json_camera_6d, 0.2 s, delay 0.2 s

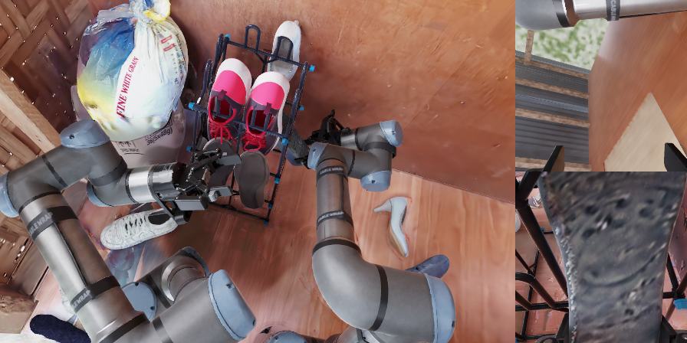R 137 -64 1157, -74 13 66, 30 -82 49, 69. L -40 4 673, 95 -12 -30, 14 -68 72, 87. Camera 1227, 11 -41 -91
{"right": {"position": [0.137, -0.064, 1.157], "rotation": [-0.607, -0.554, -0.570, 0.295, -0.823, 0.486], "gripper": 0.069}, "left": {"position": [-0.040, 0.004, 0.673], "rotation": [0.287, 0.723, 0.628, 0.143, -0.681, 0.718], "gripper": 0.087}}

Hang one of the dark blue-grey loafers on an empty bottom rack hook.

{"right": {"position": [0.134, -0.049, 1.189], "rotation": [-0.488, -0.574, -0.658, 0.297, -0.818, 0.492], "gripper": 0.029}, "left": {"position": [-0.040, 0.004, 0.673], "rotation": [0.287, 0.723, 0.629, 0.141, -0.681, 0.719], "gripper": 0.088}}
